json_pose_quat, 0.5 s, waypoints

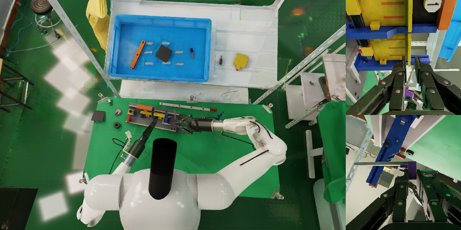R 361 -72 151, 17 85 -49, -92 -5 -40, 12. L 375 58 144, 85 -52 0, 1 0 100, 13. Camera 40 -42 1347, 30 -1 -95, -1 -100 1
{"right": {"position": [0.361, -0.072, 0.151], "rotation": [0.453, -0.689, 0.522, 0.219], "gripper": 0.012}, "left": {"position": [0.375, 0.058, 0.144], "rotation": [0.615, 0.617, 0.348, 0.345], "gripper": 0.013}}

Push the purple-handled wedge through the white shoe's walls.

{"right": {"position": [0.293, -0.019, 0.070], "rotation": [0.407, -0.536, 0.656, 0.341], "gripper": 0.000}, "left": {"position": [0.375, 0.057, 0.144], "rotation": [0.615, 0.618, 0.348, 0.345]}}
